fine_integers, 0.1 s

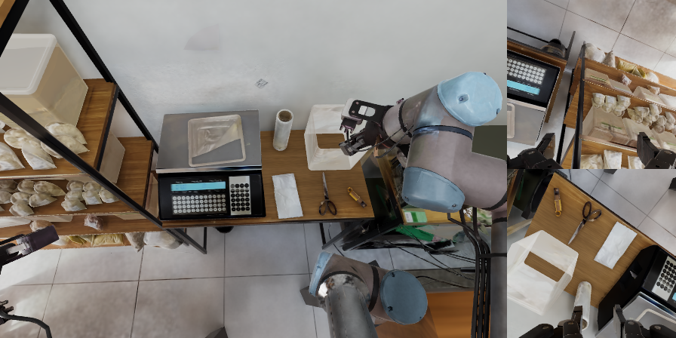R 367 -338 451, 39 5 -92, -21 98 -3, 36. L 381 365 536, 48 1 -88, 1 100 2, 87. Camera 144 19 1018, 40 -17 -90, -39 -92 0
36736,-33751,45090,-3021,27252,135,3593,38148,36462,53583,129,26379,187,8749

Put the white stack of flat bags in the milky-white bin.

35949,-30573,35157,-7290,27474,84,2999,38148,36462,53583,129,26379,187,8750
